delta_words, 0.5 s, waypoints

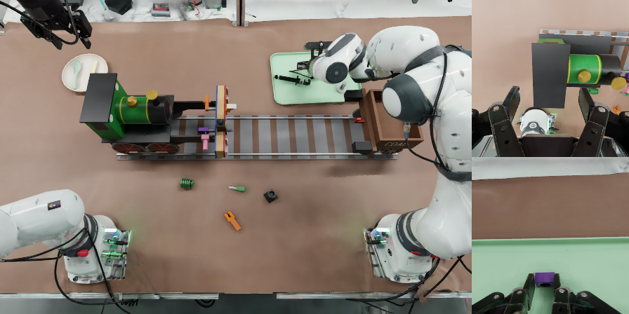R 308 1011 818, -4 72 69, 100 0 6, 23. L -432 582 535, 0 100 0, 100 0 3, 70. Camera 1039, -1 94 35, 100 1 0

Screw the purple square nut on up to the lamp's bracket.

R up 51 tipaway 0 close 23 L right 0 open 1
